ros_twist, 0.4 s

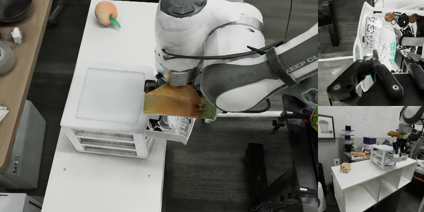R 557 1 149, 0 0 -100, 100 -2 0, 38. Camera 566 360 846, 4 -45 -89, -100 -7 0

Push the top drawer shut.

twist: {linear: {x: -0.103, y: 0.010, z: 0.071}, angular: {x: 0.01, y: 0.01, z: -0.04}}
gripper: {position: 0.038}
